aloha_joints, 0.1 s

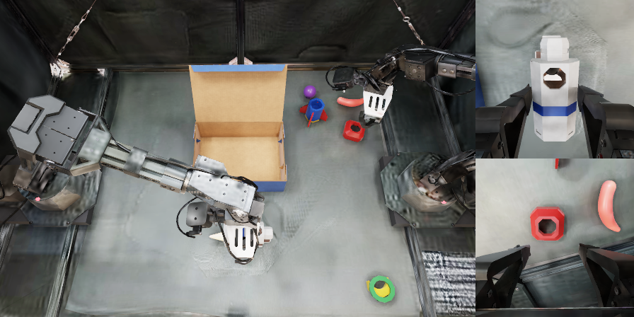R joints -57 -13 47 0 55 -39, 196 -345 81, 0 -1 -100, 95 -32 0, 60. L joints -14 32 -16 1 74 165, -124 -19 87, 0 1 -100, -100 0 0, 48. Camera -295 -15 828, 43 2 -90, 1 -100 -2
[-0.242, 0.557, -0.273, 0.009, 1.285, 2.876, 0.79, -1.001, -0.235, 0.826, 0.006, 0.962, -0.683, 0.98]

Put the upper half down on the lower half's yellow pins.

[-0.239, 0.565, -0.251, 0.017, 1.253, 2.873, 0.55, -1.001, -0.235, 0.826, 0.006, 0.962, -0.683, 0.99]
